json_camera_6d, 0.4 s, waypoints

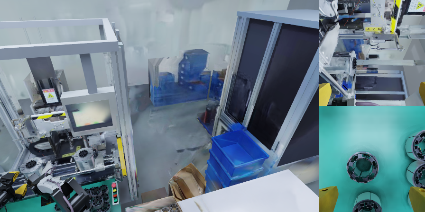R -568 524 1020, -4 65 76, 96 -19 21, 77. L -720 384 939, 16 -50 85, 0 -86 -50, 94. Camera 1104, 0 -85 -53
{"right": {"position": [-0.568, 0.524, 1.020], "rotation": [-0.280, -0.740, 0.611, 0.959, -0.189, 0.211], "gripper": 0.077}, "left": {"position": [-0.720, 0.384, 0.939], "rotation": [-0.987, -0.079, 0.142, -0.003, -0.864, -0.504], "gripper": 0.094}}

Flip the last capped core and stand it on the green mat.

{"right": {"position": [-0.576, 0.511, 1.009], "rotation": [-0.272, -0.758, 0.593, 0.958, -0.155, 0.242], "gripper": 0.078}, "left": {"position": [-0.720, 0.384, 0.939], "rotation": [-0.988, -0.075, 0.137, -0.005, -0.862, -0.507], "gripper": 0.094}}
